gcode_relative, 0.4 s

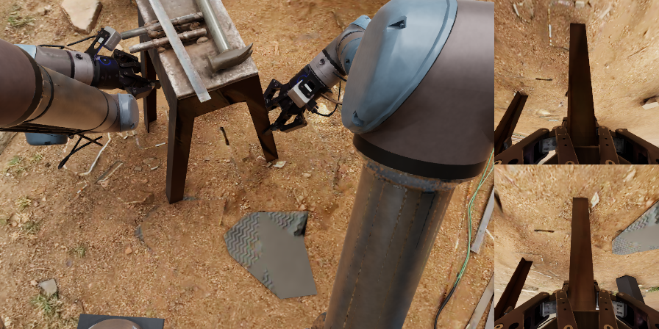R 523 1 -237, -40 70 -60, -87 -49 0, 40. L 635 279 -211, 42 -63 -65, 87 49 9, 39. Camera 80 3 529, 40 4 -92, 5 -100 -2

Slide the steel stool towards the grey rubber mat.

T1 G91 G1 X-3.1 Y-4.1 Z0.3 A0.0 B0.0 C0.0 S0.4
T2 G91 G1 X-0.3 Y5.0 Z0.4 A0.0 B0.0 C0.0 S0.5
